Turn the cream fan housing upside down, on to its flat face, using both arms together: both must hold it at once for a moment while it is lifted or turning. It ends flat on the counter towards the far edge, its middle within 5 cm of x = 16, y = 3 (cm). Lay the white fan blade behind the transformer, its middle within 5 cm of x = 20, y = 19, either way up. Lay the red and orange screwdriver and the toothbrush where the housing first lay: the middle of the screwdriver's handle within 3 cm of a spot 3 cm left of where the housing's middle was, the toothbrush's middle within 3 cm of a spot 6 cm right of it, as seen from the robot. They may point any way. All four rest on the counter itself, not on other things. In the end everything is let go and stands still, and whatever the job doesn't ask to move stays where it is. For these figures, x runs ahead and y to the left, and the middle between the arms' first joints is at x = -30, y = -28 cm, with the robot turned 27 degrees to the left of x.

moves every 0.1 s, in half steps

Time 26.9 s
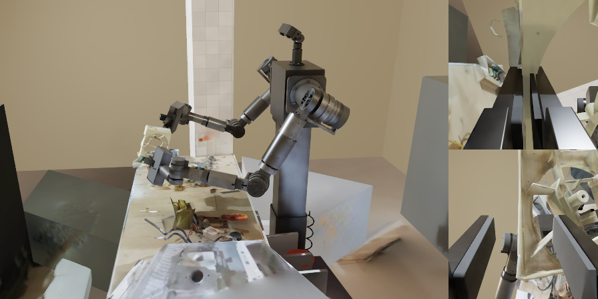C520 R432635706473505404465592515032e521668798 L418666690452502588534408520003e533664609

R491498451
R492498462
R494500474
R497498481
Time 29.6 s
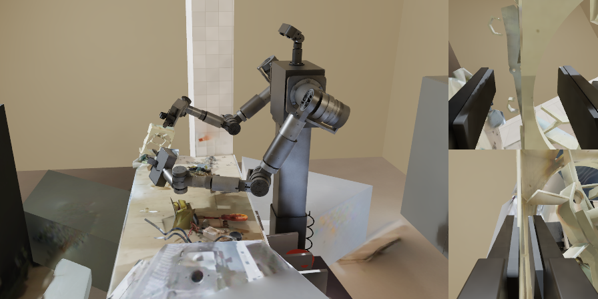C520 R435633698475518405456585527004e515663798 L420663694450484585542409508035e537668619

L509500482
R501498506 L522502469495502498500
R504498512 L532504457491502496500e531514442
R509510513506500504497 L547508445480502492500
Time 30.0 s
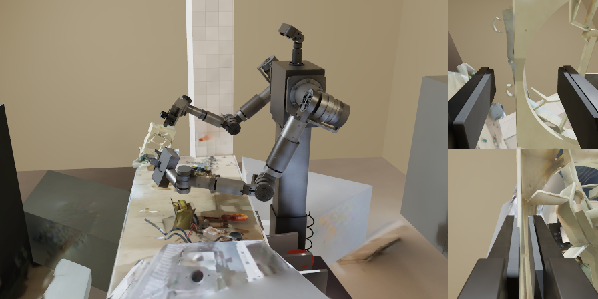C520 R435633699475518405455585528004e515663799 L425662688451489586539409511035e541669610

R513522513513498507497 L561512438470504488500
R523544506525496514497 L572514437458508483507
R530560501533494521497 L578516441449508479507
R535580485543490528497 L581514442443510479500e501438377
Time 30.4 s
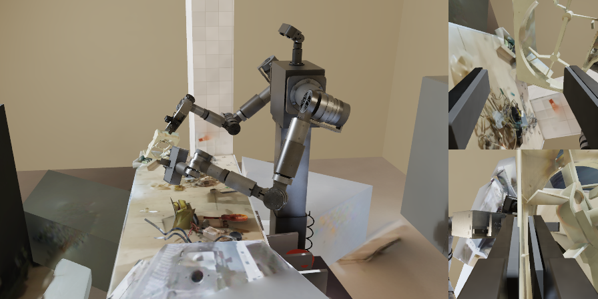C520 R441644699476534409444572542004e515664802 L441666676457524587526411537042e546664585

R538596474549490531497 L581510444440512479500e483430403
R540596469552488532497 L576508446442510478505
R543598465552488532497 L576508446443510479505
R542598463552488532497 L579518447445510479500
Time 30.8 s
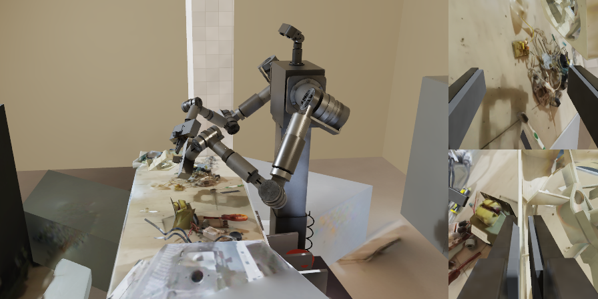C520 R449666693471560426427536558004e513663801 L459670666472565571515430570047e540650570

R546598462552488532497 L578524450447510479500
R544596462553486534497 L581538453450510480500
R545596460553486534497 L583550456453508481500
R541590462547488530497 L589560458453508479506
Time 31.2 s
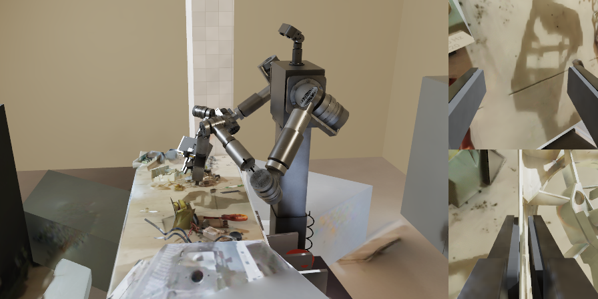C520 R457687687459576450418494558004e513662793 L477680656489590543510458590049e533641568

R538586465539488525497 L591564459453510479506
R530578474530492519497 L588564461456510479500e484526539
R524568481522494513497 L585562464459508480500e493548553
R516560487513496507497 L576556478467506483500
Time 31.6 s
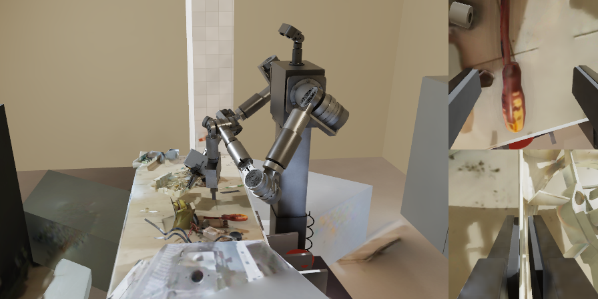C520 R461701683451579463418472550004e516661786 L493692646503599514511486598052e530643573

R510554493 L564546481472506485500
R504544500e525518496 L544532485479504490500e509548545
R502538504e524516495 L527520491486504494500e519558547
R503526501 L519512506497502495500
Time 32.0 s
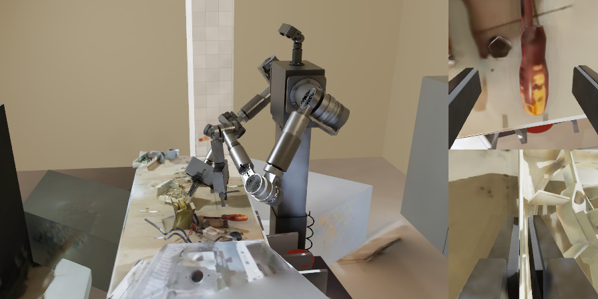C520 R462710682450579464418471549004e521665785 L503699642511599497514502599052e531651581

R503518501 L507504505
R500508500503500501523 Le509520513
R500502500503500501523 Le509518513
R502498499500500500510 L503502505
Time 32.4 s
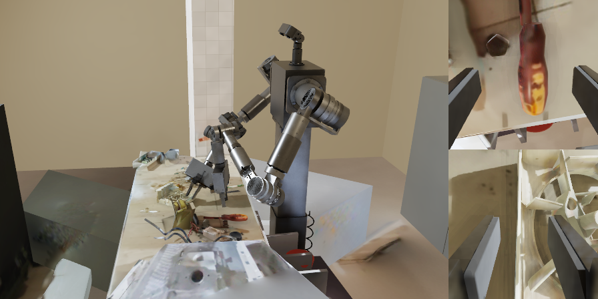C520 R462712682450579465418471549026e522665785 L503699643512599497514501599052e533654584

L501500502
hold
hold
hold
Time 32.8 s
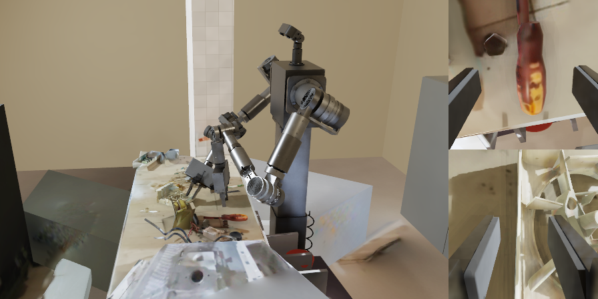C520 R463712682450579465418471549026e521665785 L503699643512599497514501599052e533655584

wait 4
R501494502 L509508500
R504486504 L518514500500498500500
R512470510499502498500 L536530500498496501500e542544513
R517456516501504497500 L548542498e561560514
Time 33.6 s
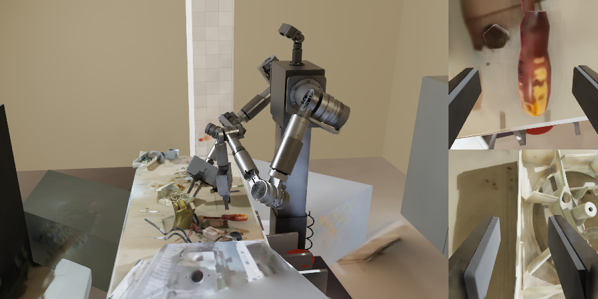C520 R465709684451580466418471550026e521665785 L508703642511599496512503599052e538659584

R524436526499512494509 L555556504502498499500
R530420534498518487509 L549560500502496499500
R545430545498526483505 L534554496e556542510
R555442553496534479500 L519548497e548540521
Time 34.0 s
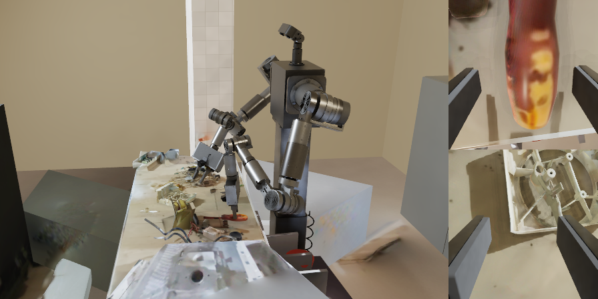C520 R473695693455585474425480563037e521664784 L515714642510599497511502599052e549668585

R575474561497536477500 L513534504
R584500565497536477500e526522507 L507522501
R595526569496536475505e538532519 L503510501e516516519
R594538572499536476505 Le516518523
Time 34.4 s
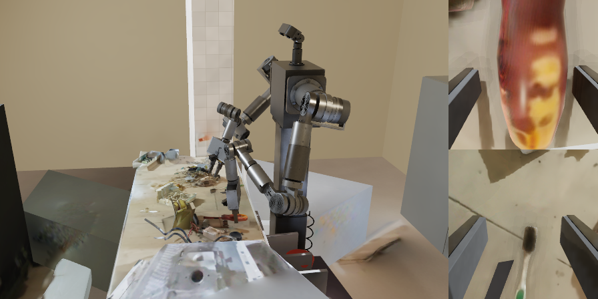C520 R491696707465592484444493582041e527669785 L516718642511599497511502599052e554671587

R588538564500532478500 L503502505
R575530552499526480500
R552522537498518487500
R534516523498512492500 Le510512520
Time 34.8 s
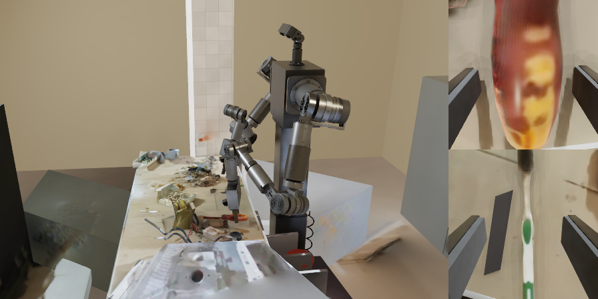C520 R503701717473596489458499591042e536675788 L516718642511599497511502599052e554672589

R518508513500506496500e497504513 L500500500500500500460e510512520
R504502504e488498508 L503500505502500499460
R496500502 L500500500500500500466
L499500498498500501466
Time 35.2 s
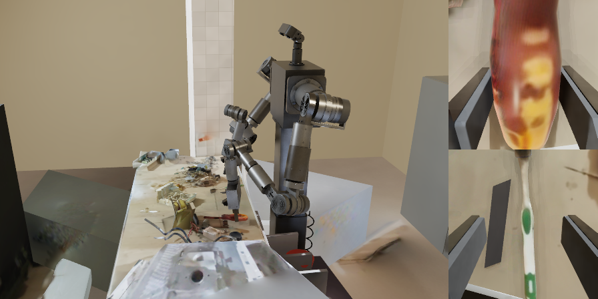C520 R505701718475596489461500592042e536675789 L516718643511599498511501599034e556674591

L501500497500500500466
hold
hold
hold
